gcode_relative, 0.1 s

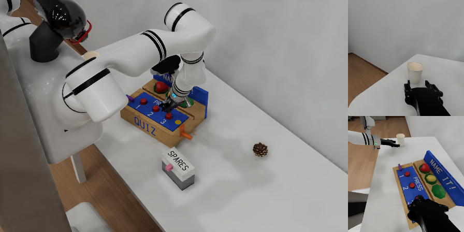R 365 -9 104, 9 46 -88, 98 -18 1, 0. L 304 439 36, 80 43 -42, 47 -88 0, 60. Camera -260 -773 1032, 46 55 -70, 76 -65 0

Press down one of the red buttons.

T1 G91 G1 X0.1 Y0.0 Z-4.5
T2 G91 G1 X-4.3 Y-2.6 Z7.2 A0.1 B-0.2 C0.0 S61.1
